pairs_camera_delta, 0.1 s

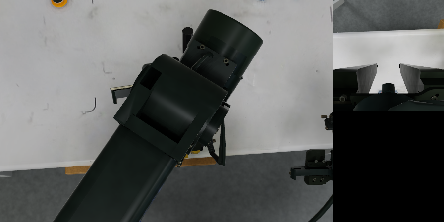R 288 82 605, -1 -20 98, -100 2 0, 41. L 8 -56 504, -9 -25 96, 99 -15 5, 12. Camera 759, 0 -24 -97

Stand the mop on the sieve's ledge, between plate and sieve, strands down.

R: position x=+0 y=+0 z=+0 rotation rx=-0.1 ry=+0.0 rz=-0.1 grip=+1 | L: position x=+1 y=+3 z=+3 rotation rx=+0.9 ry=+0.4 rz=-0.1 grip=-12
